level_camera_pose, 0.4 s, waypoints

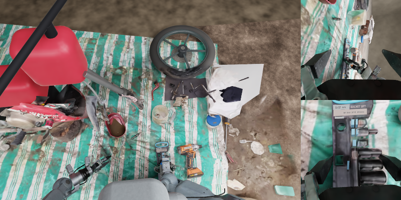R 63 1473 246, -3 89 46, 100 -1 8, 94. L -269 1311 254, 76 32 57, 29 -95 14, 101. Camera 1485, -2 90 44, 100 2 0
R516868311497589546600499508094 L433828314576532557529405514101

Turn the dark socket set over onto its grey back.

R514867312496588547600500508053
